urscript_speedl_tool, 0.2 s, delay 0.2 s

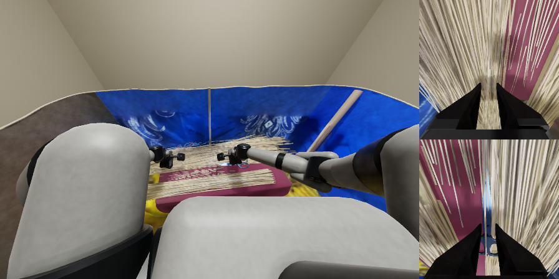R 154 672 434, -2 99 12, -9 -13 99, 26. L -256 663 405, -2 100 10, 13 10 -99, 29. Base. Camera 697, 0 72 69, 100 0 0

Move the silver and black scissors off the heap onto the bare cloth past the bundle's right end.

speedl(in_tool([0.000, 0.000, 0.000, 0.00, 0.00, 0.00]), a=5) # right
rq_move(183) # right
speedl(in_tool([0.000, 0.021, 0.028, -0.01, -0.01, -0.01]), a=5) # left
rq_move(174) # left
set_base([0.000, 0.000, 0.00])
